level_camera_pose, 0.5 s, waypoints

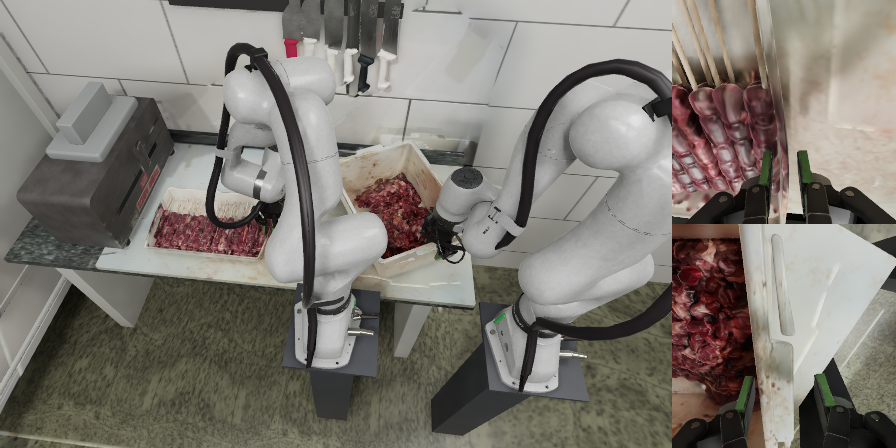R 301 1023 644, -1 100 7, 38 7 -92, 55. L -224 1135 785, -19 96 -18, 97 16 -17, 25. Camera 1189, 0 81 58, 100 -1 0
R575756411499600507538507408055 L444784446481596482597516483025

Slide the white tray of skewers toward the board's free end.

R573757412497600506537507407056 L444785448481597483597516483025
